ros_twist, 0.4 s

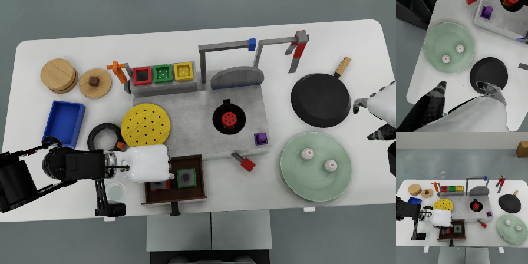R 349 -332 210, 3 17 -99, 93 36 9, 49, tips 0 116 196, 2 181 210, -15 120 159, -37 126 155, -58 132 150. L 282 116 71, -10 -3 -99, 9 -100 2, 12, tips 6 111 200, 7 159 212, 18 115 159, 40 119 155, 62 123 151. Camera 146 -8 861, 30 2 -95, -5 -100 -4

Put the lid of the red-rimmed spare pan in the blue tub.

right_twist: {linear: {x: 0.000, y: 0.000, z: 0.000}, angular: {x: 0.00, y: 0.00, z: 0.00}}
right_gripper: {position: 0.054}
right_thumb: {thumb_x: 0.000, thumb_y: 0.000, thumb_z: 0.000}
right_index: {index_x: 0.000, index_y: 0.000, index_z: 0.000}
right_middle: {middle_x: 0.000, middle_y: 0.000, middle_z: 0.000}
right_ring: {ring_x: 0.000, ring_y: 0.000, ring_z: 0.000}
right_little: {little_x: 0.000, little_y: 0.000, little_z: 0.000}
left_twist: {linear: {x: 0.102, y: 0.146, z: 0.098}, angular: {x: 0.00, y: -0.02, z: 0.56}}
left_gripper: {position: 0.000}
left_thumb: {thumb_x: 0.000, thumb_y: 0.000, thumb_z: 0.000}
left_index: {index_x: 0.000, index_y: 0.000, index_z: 0.000}
left_middle: {middle_x: 0.000, middle_y: 0.000, middle_z: 0.000}
left_ring: {ring_x: 0.000, ring_y: 0.000, ring_z: 0.000}
left_little: {little_x: 0.000, little_y: 0.000, little_z: 0.000}
